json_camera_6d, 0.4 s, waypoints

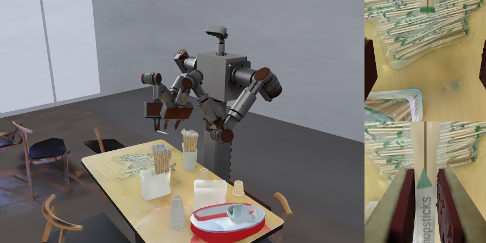R -149 45 1893, -2 100 8, 91 -2 41, 10. L -61 27 1699, -30 70 65, 91 -1 42, 52. Camera 933, 0 -94 -34
{"right": {"position": [-0.149, 0.045, 1.893], "rotation": [-0.413, -0.076, 0.907, 0.911, -0.016, 0.413], "gripper": 0.010}, "left": {"position": [-0.061, 0.027, 1.699], "rotation": [-0.302, -0.714, 0.632, 0.905, -0.007, 0.425], "gripper": 0.052}}

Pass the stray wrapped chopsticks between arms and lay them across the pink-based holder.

{"right": {"position": [-0.136, 0.040, 1.875], "rotation": [-0.415, -0.075, 0.906, 0.909, -0.011, 0.416], "gripper": 0.000}, "left": {"position": [-0.069, 0.019, 1.722], "rotation": [-0.294, -0.718, 0.631, 0.907, -0.002, 0.420], "gripper": 0.051}}
